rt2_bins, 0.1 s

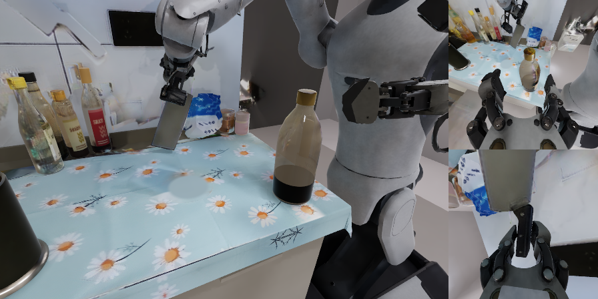R 476 -345 231, -10 -79 -61, 90 -33 29, 29. L 293 151 275, 28 -93 -23, -96 -29 0, 83. Camera 651 400 366, -38 -81 -45, -91 41 3

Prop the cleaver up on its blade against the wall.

0 135 122 130 121 137 140 255 128 128 128 128 128 128 80
